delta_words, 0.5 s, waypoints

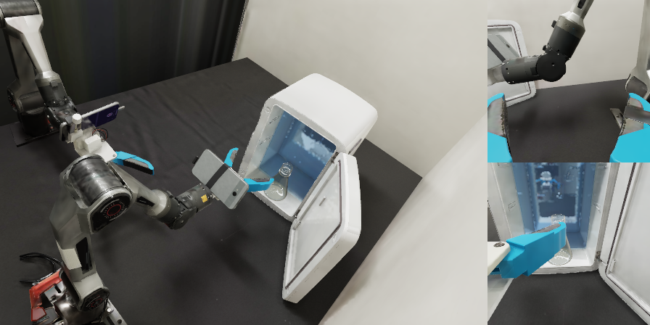R 209 663 672, 69 6 72, 72 2 -70, 125. L -112 653 507, 73 0 -68, -68 12 -73, 133. Camera 851, 18 69 70, 97 -26 0

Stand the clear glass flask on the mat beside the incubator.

R right 39 down 17 away 7 tipnear 4 tipleft 4 close 18 L left 96 down 24 near 56 tipaway 4 cw 13 tipleft 3
